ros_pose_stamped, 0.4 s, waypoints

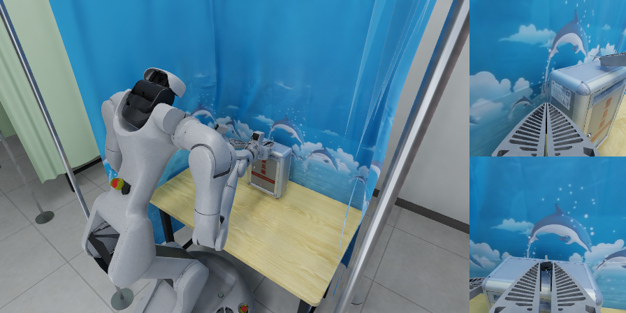R 578 -39 305, 95 17 -27, 17 -98 0, 20. L 588 118 232, 81 -49 -33, -52 -86 0, 0. Camera -448 -683 1050, 63 54 -56, 65 -76 0
right_pose: {position: {x: 0.5776, y: -0.0390, z: 0.3055}, orientation: {x: -0.794, y: -0.071, z: -0.602, w: 0.052}}
right_gripper: {position: 0.0196}
left_pose: {position: {x: 0.5880, y: 0.1182, z: 0.2323}, orientation: {x: 0.784, y: -0.218, z: 0.560, w: 0.155}}
left_gripper: {position: 0.0000}

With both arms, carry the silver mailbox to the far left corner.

right_pose: {position: {x: 0.5783, y: -0.0394, z: 0.3002}, orientation: {x: -0.795, y: -0.071, z: -0.600, w: 0.053}}
right_gripper: {position: 0.0494}
left_pose: {position: {x: 0.5868, y: 0.1173, z: 0.2292}, orientation: {x: 0.786, y: -0.219, z: 0.558, w: 0.154}}
